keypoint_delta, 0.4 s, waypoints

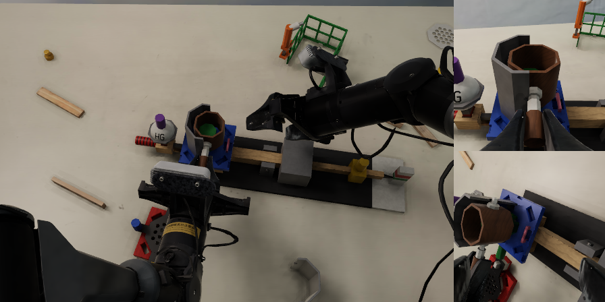R 81 563 323, -69 71 17, 73 66 18, 90. L -31 598 273, 15 33 93, 99 0 -15, 15. Camera 705, 1 90 44, 100 -1 0

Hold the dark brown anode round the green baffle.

R500500500500500500500500500 L496500500487500502516500498
